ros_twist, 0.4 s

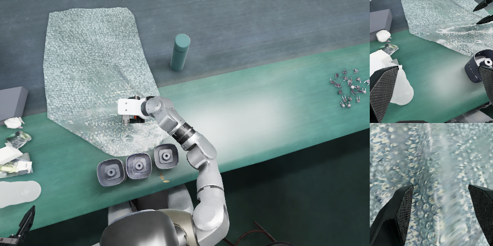R 378 -2 70, 28 63 -72, 96 -24 17, 54. L 160 279 257, 75 -32 -58, -36 -93 6, 82. Camera 144 -33 847, 18 -20 -96, -27 -95 14

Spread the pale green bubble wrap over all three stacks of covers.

right_twist: {linear: {x: 0.019, y: 0.023, z: -0.041}, angular: {x: 0.00, y: -0.02, z: 0.00}}
right_gripper: {position: 0.055}
left_twist: {linear: {x: 0.000, y: 0.000, z: 0.000}, angular: {x: 0.00, y: 0.00, z: 0.00}}
left_gripper: {position: 0.082}
